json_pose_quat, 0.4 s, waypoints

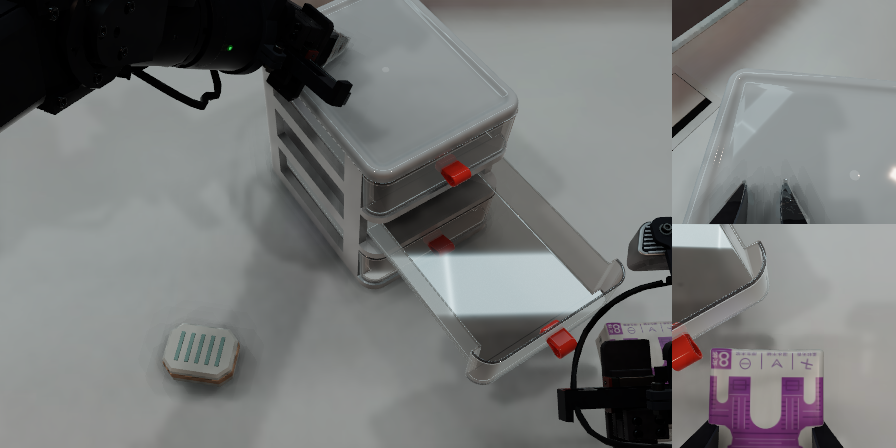R 277 -220 96, 49 2 -87, 2 -100 -1, 43. L 529 -9 168, 52 -63 -58, -77 -64 0, 13. Camera 71 -3 601, 55 -2 -83, -3 -100 0
{"right": {"position": [0.277, -0.220, 0.096], "rotation": [0.006, -0.968, -0.009, -0.252], "gripper": 0.043}, "left": {"position": [0.529, -0.009, 0.168], "rotation": [0.194, 0.804, -0.380, 0.415], "gripper": 0.013}}

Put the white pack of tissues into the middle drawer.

{"right": {"position": [0.321, -0.180, 0.179], "rotation": [0.042, -0.955, -0.159, -0.245], "gripper": 0.000}, "left": {"position": [0.523, -0.005, 0.152], "rotation": [0.188, 0.817, -0.382, 0.388]}}
